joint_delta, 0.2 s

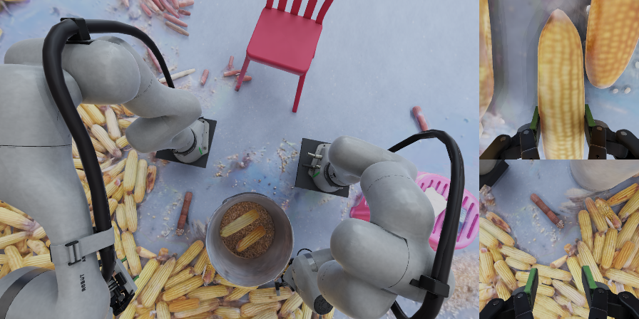R joints 49 -11 -46 -117 -2 95 -132, 452 -314 460, -24 9 -97, 65 75 -9, 58. L joints -13 38 -1 -136 -37 171 92, 443 252 18, -4 -10 -99, -91 -41 7, 52. Camera 212 -40 1145, -20 -4 -98, -21 98 0

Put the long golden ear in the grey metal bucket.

R500500500500500500500501 L487472515485508483490459
